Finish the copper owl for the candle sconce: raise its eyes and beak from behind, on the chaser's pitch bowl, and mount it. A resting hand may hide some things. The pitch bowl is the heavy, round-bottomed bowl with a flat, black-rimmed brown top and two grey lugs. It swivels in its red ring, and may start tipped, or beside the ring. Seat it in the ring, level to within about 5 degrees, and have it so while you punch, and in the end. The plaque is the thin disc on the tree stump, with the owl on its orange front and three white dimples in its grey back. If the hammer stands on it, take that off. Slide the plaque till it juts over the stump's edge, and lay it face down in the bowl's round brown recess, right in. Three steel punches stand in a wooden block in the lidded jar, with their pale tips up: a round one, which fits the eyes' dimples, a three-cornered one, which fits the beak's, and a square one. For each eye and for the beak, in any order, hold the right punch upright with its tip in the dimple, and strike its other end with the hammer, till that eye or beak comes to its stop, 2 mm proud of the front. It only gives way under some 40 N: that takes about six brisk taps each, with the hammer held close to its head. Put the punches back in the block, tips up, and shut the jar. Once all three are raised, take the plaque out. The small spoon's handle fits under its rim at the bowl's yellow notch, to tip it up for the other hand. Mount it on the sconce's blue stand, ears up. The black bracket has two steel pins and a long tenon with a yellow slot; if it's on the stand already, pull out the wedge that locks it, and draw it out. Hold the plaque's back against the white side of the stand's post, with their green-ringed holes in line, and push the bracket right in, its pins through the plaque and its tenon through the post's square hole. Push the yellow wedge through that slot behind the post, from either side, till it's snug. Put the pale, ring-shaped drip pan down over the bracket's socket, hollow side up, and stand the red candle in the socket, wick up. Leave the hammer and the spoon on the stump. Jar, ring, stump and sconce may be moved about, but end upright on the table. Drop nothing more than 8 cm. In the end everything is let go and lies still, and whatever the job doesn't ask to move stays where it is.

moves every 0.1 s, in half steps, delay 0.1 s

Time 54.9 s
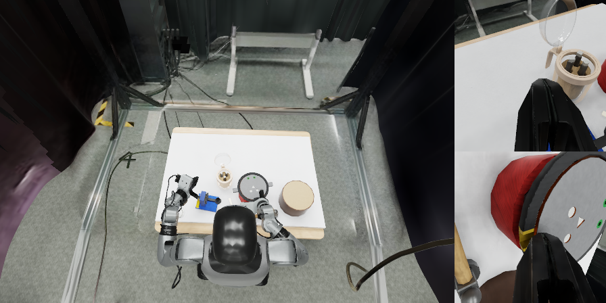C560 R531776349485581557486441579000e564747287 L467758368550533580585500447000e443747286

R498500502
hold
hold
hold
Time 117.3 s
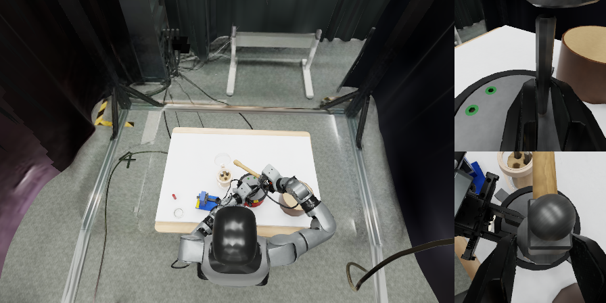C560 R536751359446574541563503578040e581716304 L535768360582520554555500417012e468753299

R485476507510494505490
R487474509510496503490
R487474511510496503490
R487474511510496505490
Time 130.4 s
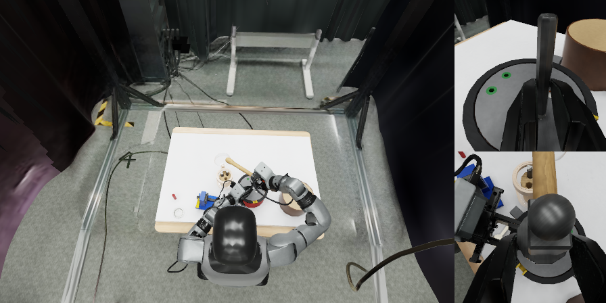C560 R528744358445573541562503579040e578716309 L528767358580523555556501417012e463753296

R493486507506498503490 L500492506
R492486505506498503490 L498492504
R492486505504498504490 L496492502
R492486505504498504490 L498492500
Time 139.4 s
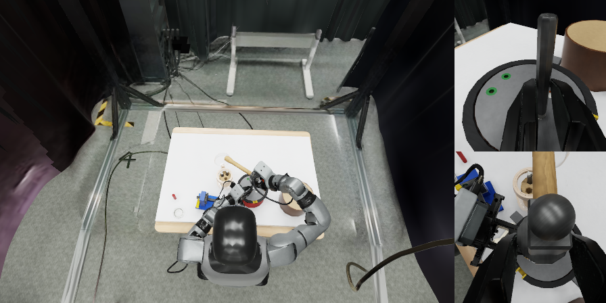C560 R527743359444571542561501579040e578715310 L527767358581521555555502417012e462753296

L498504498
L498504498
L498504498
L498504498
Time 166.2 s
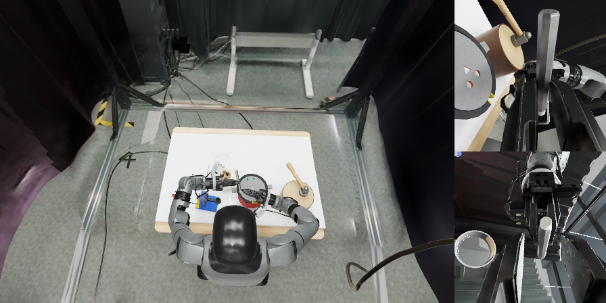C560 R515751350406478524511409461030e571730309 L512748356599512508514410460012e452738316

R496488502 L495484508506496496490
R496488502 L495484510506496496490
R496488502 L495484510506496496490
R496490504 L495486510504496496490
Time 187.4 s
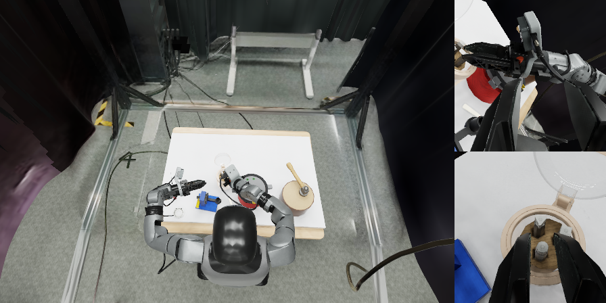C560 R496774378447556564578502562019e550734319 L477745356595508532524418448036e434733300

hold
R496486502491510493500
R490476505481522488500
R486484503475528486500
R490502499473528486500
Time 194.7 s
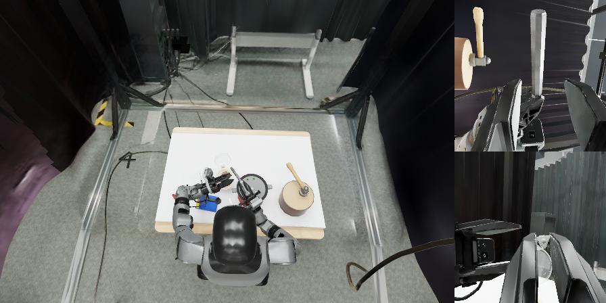C560 R513744357455452575587495549011e557749294 L505748363592478532474404510036e455742313

R504494500 L508496495
R504494500 L508496495
R502494500 L508496495
R502496498 L508496495
R502496498 L508496497
R502496498 L506496498
R502496498 L504498500
R502496498
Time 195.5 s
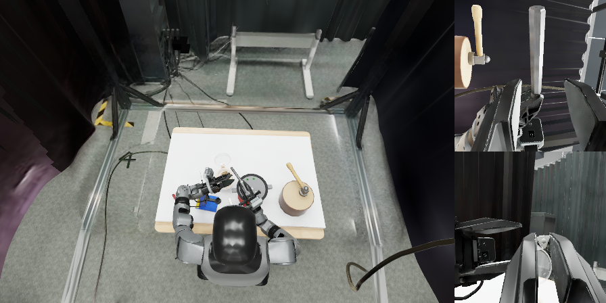C560 R514744357455451575587495549011e557749294 L506747363593478531474404509036e455742314

R502496500
R500496500
hold
R502496500
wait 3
L510500505498498500500
L517502509498496498500
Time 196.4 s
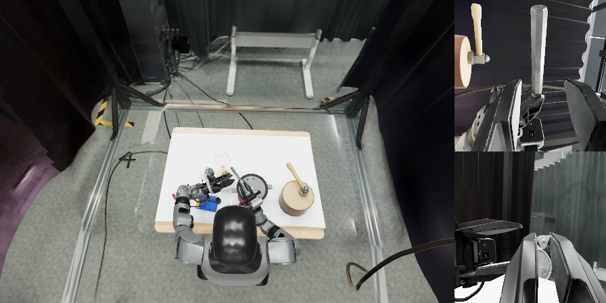C560 R514744357455451575587495549011e557749294 L507747362593478530474404510036e456742314

L519498512498494496500
L513498513498492498500
L509496511498494498500
L507494509
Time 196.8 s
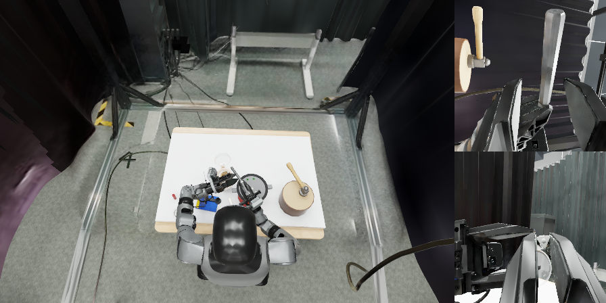C560 R514744357455451575587495549011e557749294 L510748364592478533473404511036e458743314

L509496507
L513494509
L509494507
L502496504
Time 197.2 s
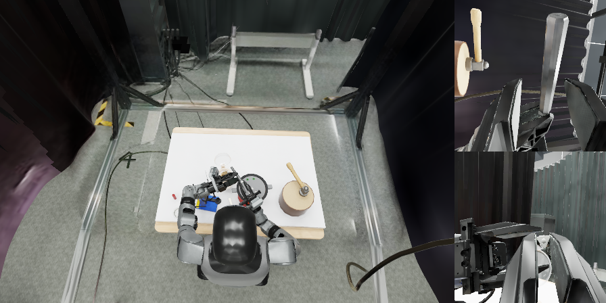C560 R514744357455451575587495549011e557749294 L512747365592478534473404511036e459743314

L500498502
L500498502500498498464
L500498502500500498464
L498498500500500498478
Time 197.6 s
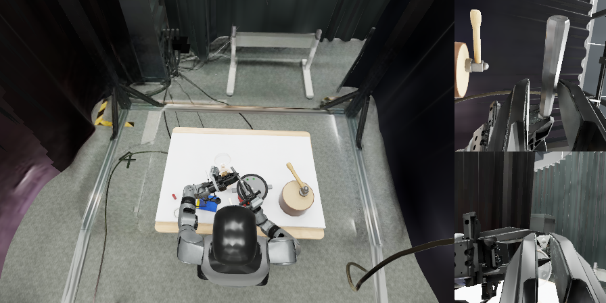C560 R514744357456451575587495549011e557749293 L512747365591477534472405510011e460743314

L498502500498500500490
L498502498498500500490
L498502498498500500490
hold
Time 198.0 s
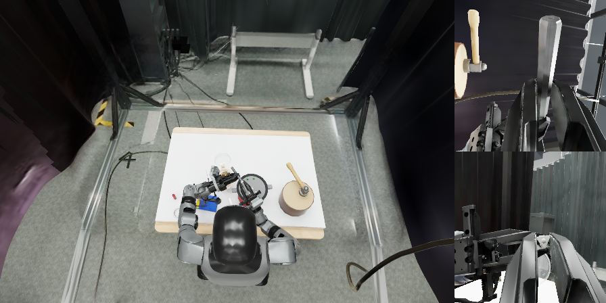C560 R514744357456451575587496548011e557749293 L513747366591477534472405511011e460743315

hold
hold
hold
hold
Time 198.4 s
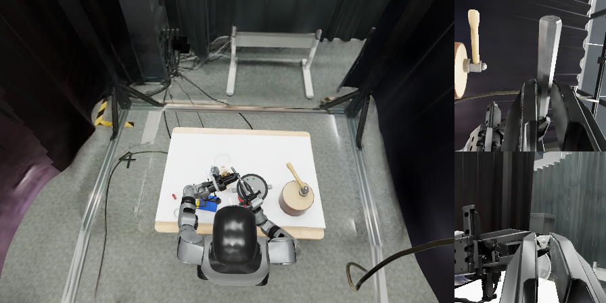C560 R514744357456451575587495549011e557749293 L512747365591477534472405511011e460743314

hold
R500498500502500500514
R500498500502500500514
R500502500500500500512
R500512504 L500496502
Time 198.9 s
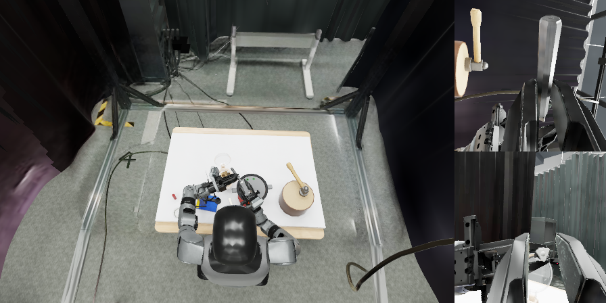C560 R514742357456448573587496549023e557749294 L512747365591478534473405512011e460743314

R500512504 L500496502
R500514504496502496500 L500496502
R500512502496502496500 L500496502
R500512502496502496500 L500496502
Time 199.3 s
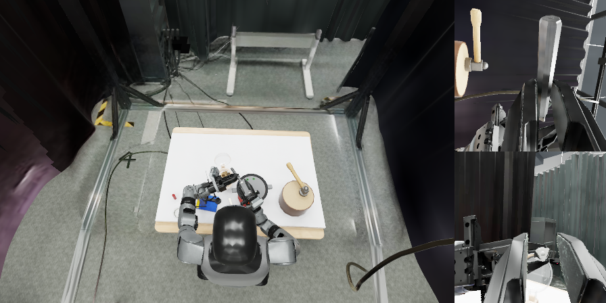C560 R514742357456448573587496549024e557749294 L512747365591478534472405512011e460743314

R500512502496502496500 L500496502
R514528481494502495500
R529542460494502495500 L500496502
R562546443479502488511
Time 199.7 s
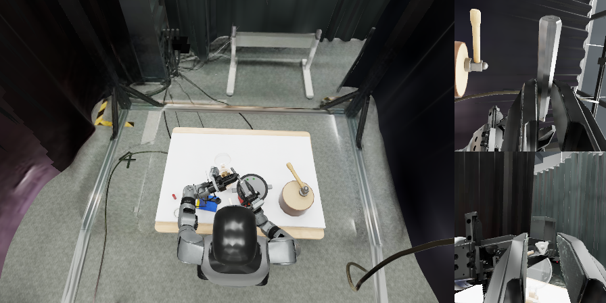C560 R515744355456449574587496549024e559748291 L512747365591478534472405512011e459743314

R587544441462504479511
R601538437448504476518 L512506499525498516490
R604534441442506481512 L524514496549498530490
R608536447440508479518 L534520493568500541490
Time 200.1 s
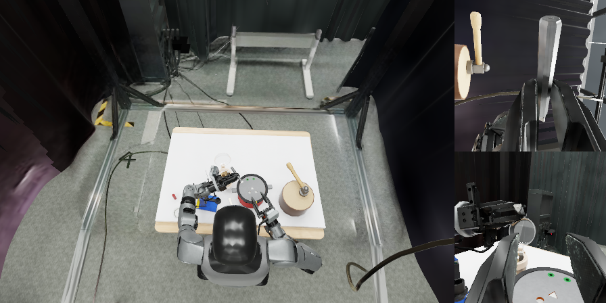C560 R532751343452472583587495548042e574739280 L513747365592479533477403504011e459743314

R612538449440508479513 L537524491574502542490
R616542468440508477508 L533524491573504538490
R623542486440510477500 L532520493571506532490
R627544512440512477500 L530520494569508532490
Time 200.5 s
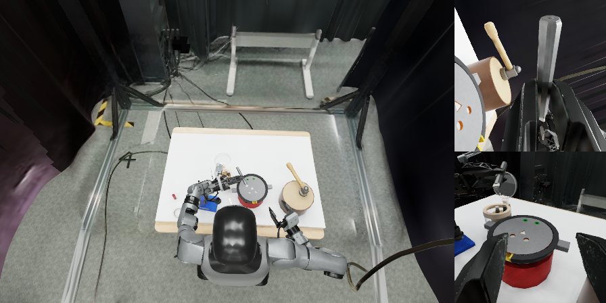C560 R551756336453508588588498547057e585718276 L519751364596489525499407464011e460743314

R635548529438514475500 L532516495571510530490
R642550540436516473500 L534516493573512530490
R648552542435516471500 L534518495575512530490
R635546533442516475500 L534520493575512532490
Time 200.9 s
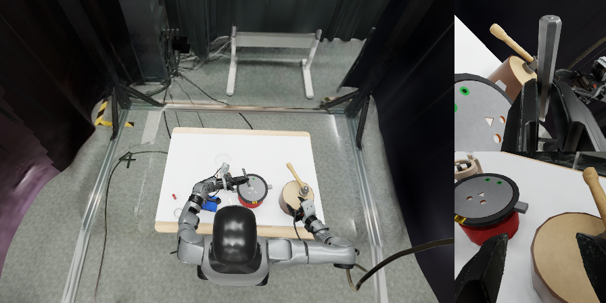C560 R571761343459542581589500545057e587705282 L524754363599498517511430429011e461742316

R623536526450514476500 L534520493575512530490
R590530517462512483500 L532516495573512528490
R565530511475512486500 L532514495573512528490
R541528507485510489500 L528514496560508523490
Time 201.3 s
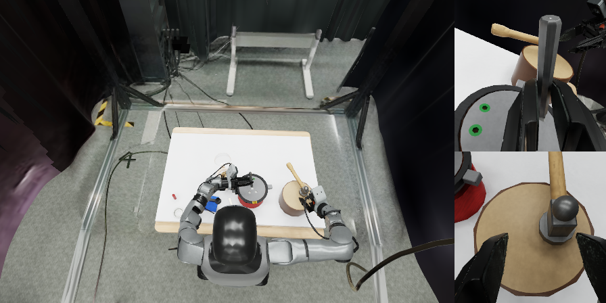C560 R585767349467563570591502541057e587706286 L529758363599511511514468406011e463742317

R531524509491508491500 L522512498548506518490
R527514506495506492500 L518512499533504511490
R528506500495506492500 L512516501525504508490
R528498496498506494500 L508524501514502503490
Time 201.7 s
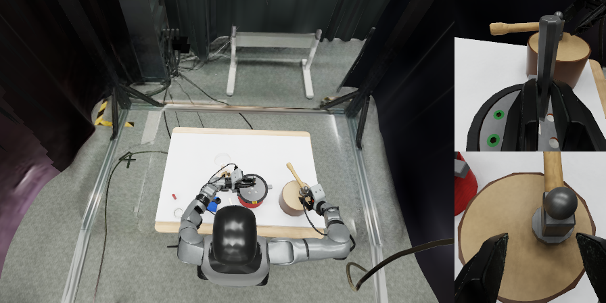C560 R586771351468566568591502541057e587709288 L531761362597520511512495401011e464741317

R526498496498506494500 L504530502508500501490
R526498498498506494500 L502520502
R524498498498506494500 L502508502
R524498498498506494500 L504498500
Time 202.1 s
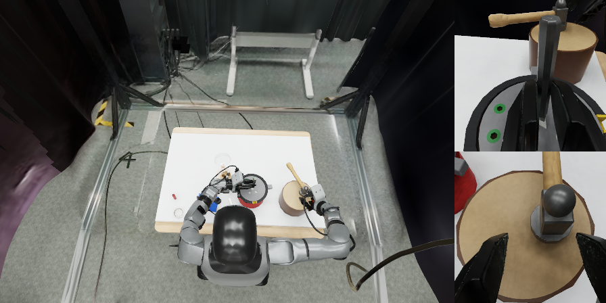C560 R587771351468566568591502541057e587709288 L532765363597521512512499401011e467742317

R524498496498506494500 L504496500
R524498496498506494500 L506496500
R524498496498506494500 L506496500
R524498496498506494500 L504498500
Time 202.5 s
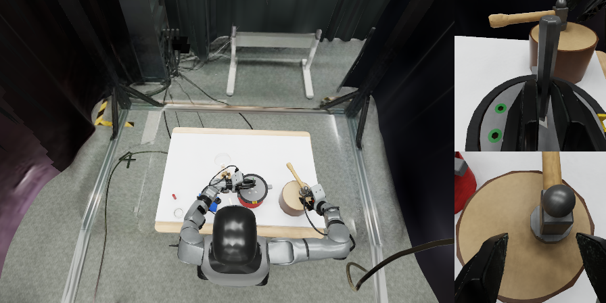C560 R587771351468566568591502541057e587709288 L532766363597521512512499401011e467742317

R524498496498506494500 L504496500
R520498498498506496500 L506496500
R514498499 L506496500
R508498499 L504496500
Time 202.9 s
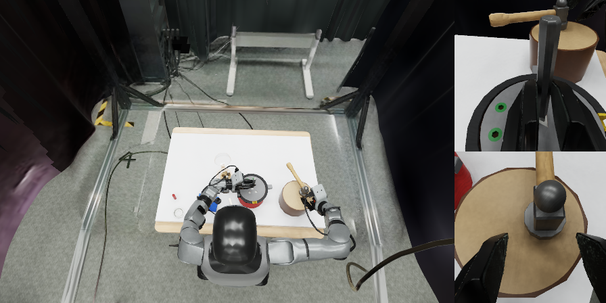C560 R589771351470568567592501539057e587709288 L531766363597521512512499401011e467742317

R506498500 L504496500
R506498500 L506494500
R506498500 L506494498
R506498500 L506494498
R506498500 L506496500
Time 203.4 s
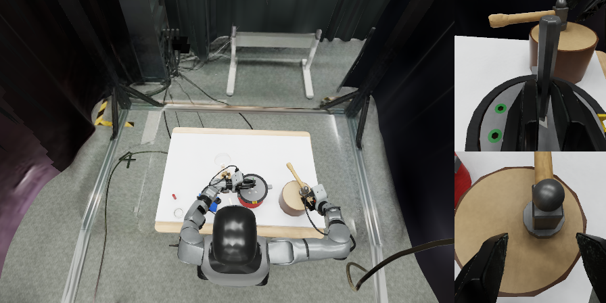C560 R589771351471568567592501539057e587709288 L532765362597520511512500401011e467742317

R506498500 L504500500
R504500500 L504500500
R504500500 L504496500
L504496500
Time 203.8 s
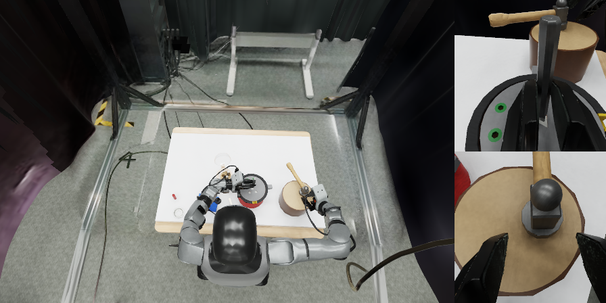C560 R589771351471568567592501539057e587709288 L532766363597521512512499401011e467742317

L506496500
L506496500
L504496500
L504496500
L506496500
L506496500
R495508512502498500500 L504498498
R490514521 L504500496504500496490
R490516525 L505500494504500496490
R493514515 L506500496
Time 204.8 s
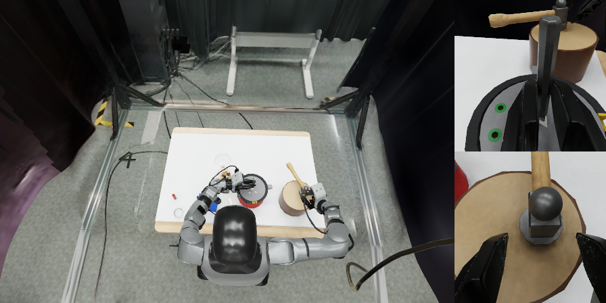C560 R588772353471567568592501539057e586711289 L532766362597520512512500401011e467742317

R495514510 L504500498
R495514508 L504498498
R495516508 L504498498
R495514508 L504498498
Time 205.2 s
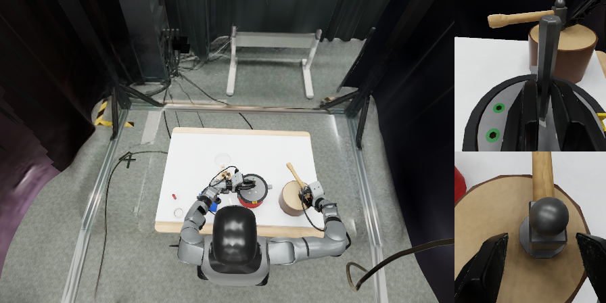C560 R587774356470567568592501539057e586714291 L532766362597520512512500401011e467742317

R496510504 L506502498
R498506502 L506506498
R498504498500498500460 L504510500
R496504498500498500460 L502508500
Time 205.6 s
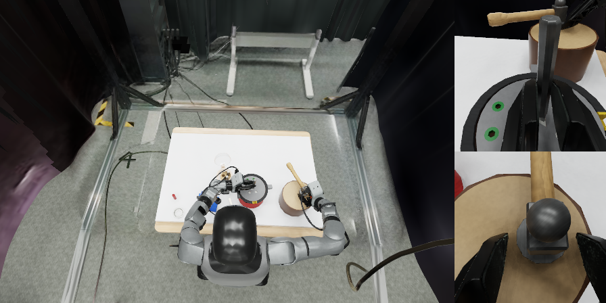C560 R587775357471567568592500539051e585715292 L532767362597519512512500401011e467742317

R496502500500498500460 L504504500
R496502500500498500461 L502504500
R496502500500498500461 L502504500
R496502500500498500461 L502504500
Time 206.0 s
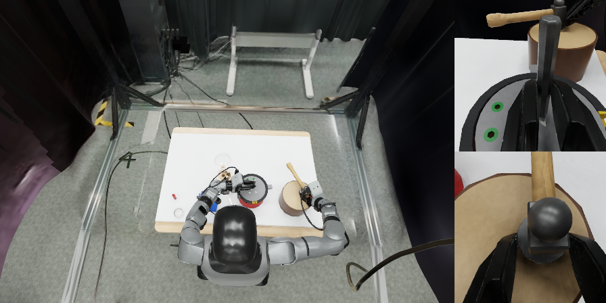C560 R587775356471567568592500539040e585715292 L532767362598519511511501401011e468742317

R496502500 L502504500
R496502500 L502504500
R496502500 L502504500
R496502500 L502504500
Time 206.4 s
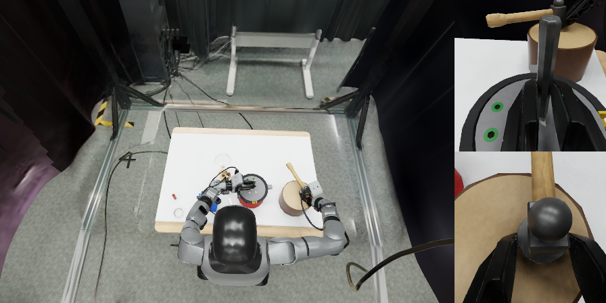C560 R587775357471567568592500540040e585715292 L532767362598518511511501401011e468742317

R496502500 L502504500
R496502500 L502504500
L502504500
L502504500
hold
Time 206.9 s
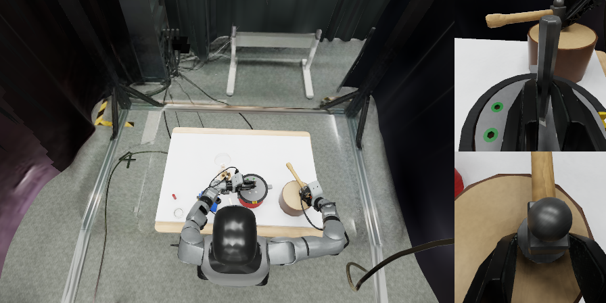C560 R587775357470567568592500540040e585715292 L532767362598518511511501401011e469742317

hold
R498472498 L498502498
R498442498 L494502498
R496430500 L496502498
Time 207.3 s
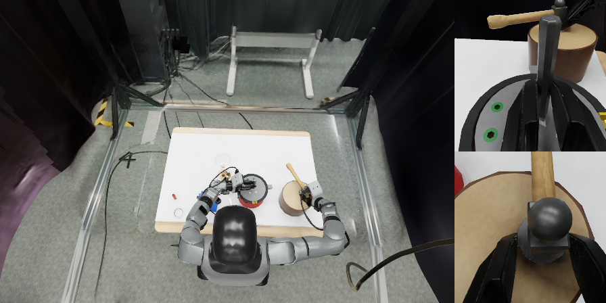C560 R587774355471569566591500540040e586713291 L532767362598518512512501401011e469742317

R483414511512500503490 L496502494
R465414509514498505490 L493502491
R463420509515496507490 L493502489
R447432508519494508490 L499502492
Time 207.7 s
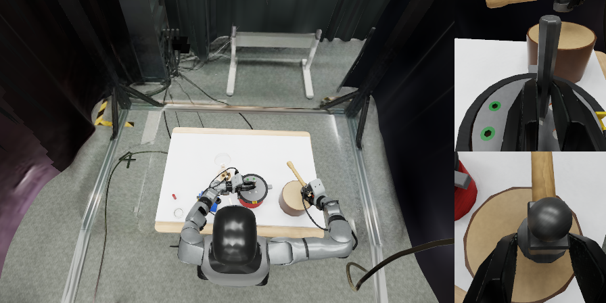C560 R585763353470569566591500541040e587704288 L532767361598518512512501401011e468743316

R436440505521494510490 L505502494
R424436502525492510490 L508502495
R436444505521494508490 L506502496
R436446507521494508490 L504502500
